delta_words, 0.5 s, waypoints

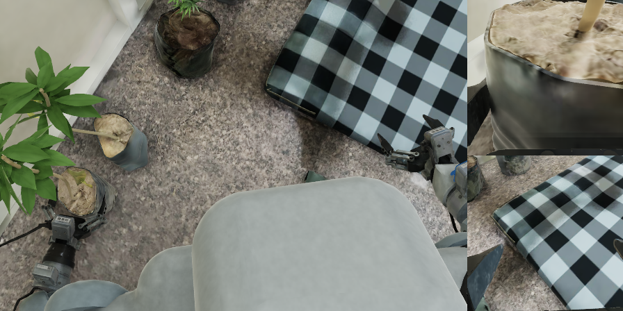R 337 1142 280, -33 57 75, 92 3 38, 101. L -341 1312 178, 18 26 95, 98 1 -19, 101. Camera 1371, 0 98 19, 100 0 0

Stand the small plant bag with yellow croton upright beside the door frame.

R left 3 down 5 near 5 tipnear 6 cw 4 tipleft 3 L left 5 up 17 near 38 tipnear 1 open 1
